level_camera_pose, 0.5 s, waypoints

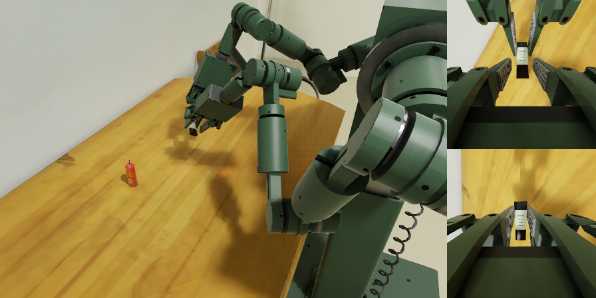R -94 518 886, -42 91 -7, 89 42 16, 23. L -83 510 843, -43 72 55, 89 42 15, 40. Camera 656, 0 58 82, 100 0 0
R477630471458591493589542516023 L479628461457572555589542515040

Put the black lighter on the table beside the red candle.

R477630471458591493589542516015 L479628461457572555589542515025
